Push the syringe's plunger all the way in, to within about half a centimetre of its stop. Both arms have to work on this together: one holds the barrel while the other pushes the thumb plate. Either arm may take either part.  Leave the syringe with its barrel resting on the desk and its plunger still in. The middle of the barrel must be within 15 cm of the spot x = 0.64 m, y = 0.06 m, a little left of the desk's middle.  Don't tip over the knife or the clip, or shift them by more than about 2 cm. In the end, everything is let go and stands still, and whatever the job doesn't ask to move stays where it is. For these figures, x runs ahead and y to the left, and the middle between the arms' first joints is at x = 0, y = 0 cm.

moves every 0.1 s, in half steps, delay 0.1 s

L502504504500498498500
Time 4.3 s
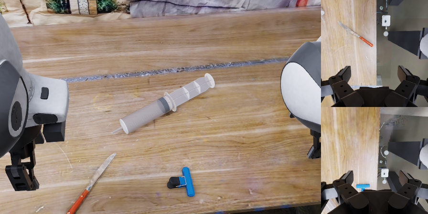C555 R567648338503600497515496401085e581562223 L444649323498600496511497401085e457561208

L505506509
L515522530503492494500
L525536549505486490500
L530544558503488490500
L530542556503492492500
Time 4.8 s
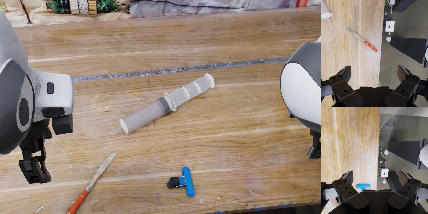C555 R567648338503600497515496401085e581562223 L447654329503600499518498402085e456559214

L530536556503492492500
L519522532502494496500
L517524532502494496500
L524528543503492494500
L530544558503492492500
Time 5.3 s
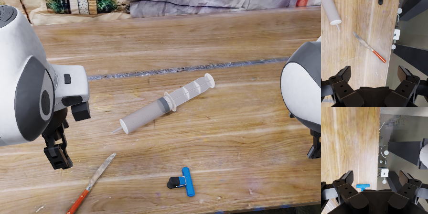C555 R567648338503600497515496401085e581562223 L453662340508600502525500403085e455555228

L518528538500496496500
L518520534502494496500
L524524541503492494500
L532544558503492492500
L520532538501494494500
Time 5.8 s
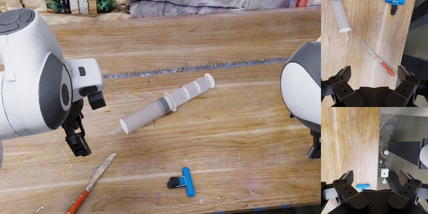C555 R567648338503600497515496401085e581562223 L459671352513599504531500405085e454554243

L516522534502494496500
L522524541505492494500
L530544556503492492500
L520532538501496494500
L518522536502494496500
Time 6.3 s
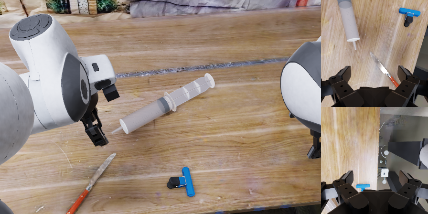C555 R567648338503600497515496401085e581562223 L464680363518598507537500407085e454556258

L524524543505492494500
L532544556503492492500
L520532538501496494500
L516522536502496496500
L522524541503492494500
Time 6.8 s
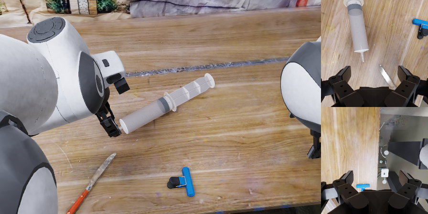C555 R567648338503600497515496401085e581562223 L470687373521597511542500409085e455560272

L530544556503490492500
L520534538503494494500
L516522534502496496500
L519520532503494494500
L524530541503494494500
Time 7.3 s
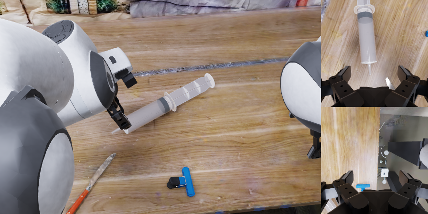C555 R567648338503600497515496401085e581562223 L475694383525596514548500412085e455564281

L518530534502494496500
L511516525
L510510519500498496500
L510514515500498496500
L508512515
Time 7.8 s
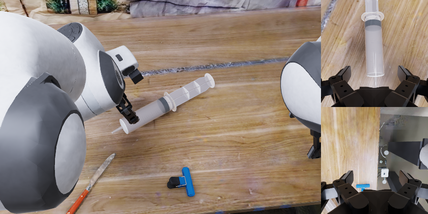C555 R567648338503600497515496401085e581562223 L478700390528595516552500414085e456569289

L506510515502498498500
L507508513
L507510511500498498500
L507510511
L505506509
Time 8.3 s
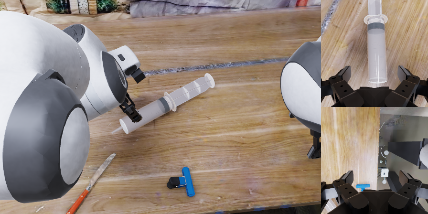C555 R567648338503600497515496401085e581562223 L480702393529594518553500415085e456571292

L504502504
hold
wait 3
R500502504500500500493 L516518504500498500500
R497506510500498500493 L529536507
R493518531500496504479 L543554515502496500494
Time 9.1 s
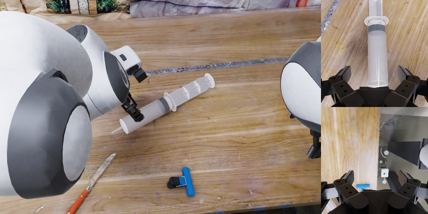C555 R567649338503600497515496401081e581561224 L482704394529594517554499416085e457573294

R488530551497494506484 L544556517502496500494
R491524543498496504487 L527534513
R489522543498496504481 L515522512
R485524549499494506484 L507518511
R485538563499494508487 L513530509
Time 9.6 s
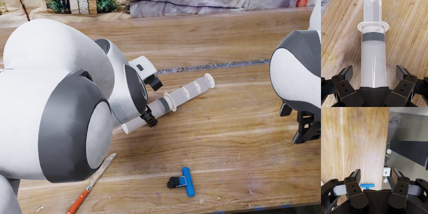C555 R565655348499600496520496402054e580557236 L490714396528594519555500416079e460580301

R492528541499496506500 L511522507
R490520537499496506484 L506506505500498500495
R487522545499494506484 L498496502500500500495
R485540565497492506487 L498500500
R491528543498496504500
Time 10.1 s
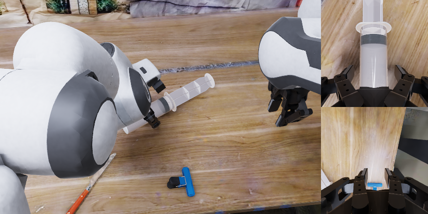C555 R562663361494600494525496403031e579554253 L491718398528594519555500417074e461583303

R490518539497496506485 L498502500500500500460
R487522545499494508485 L498502500500500500460
R485542563497494508488 L498502500500500500460
R491530545 L500502500500500500460
R490518539500494504485 L500500500500500500460
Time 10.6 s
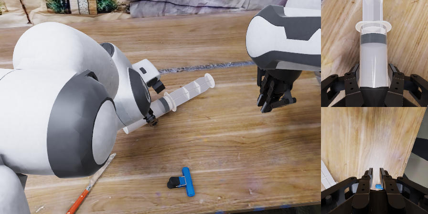C555 R559671373490599492529495405014e576555272 L491718397528594519555500417047e461583303

R487520545499492506485 L500500500500500500460
R485540563497494508488 L500500500500500500460
R491532545498496504500 L500500500500500500460
R490522539500496504500
R487522545499494506500
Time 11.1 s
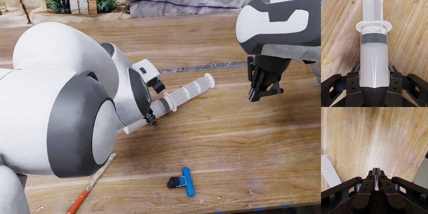C555 R557678384486599491534496406001e574560287 L491718397528594519555500417044e461583303

R485540563497492508499
R491530543495496506499
R490520539497496506499
R487520545499494506499
R483540563497494508499
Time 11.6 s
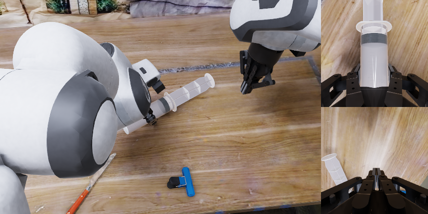C555 R554684396482598489539497408001e572565298 L491718397528594519555500417044e461583303

R492532541498496504499
R492520539498494504499
R487520545497492506499
R485540565497494508499
R493532544497496506499
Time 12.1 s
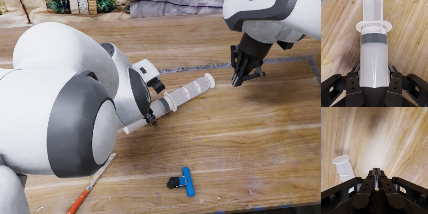C555 R551693409478597486545497411001e571575311 L491718397528594519555500417044e461583303

R490520537497496506499
R485518547499494506499
R485540565499492508499
R492534539497496506499
R492522537497496506499
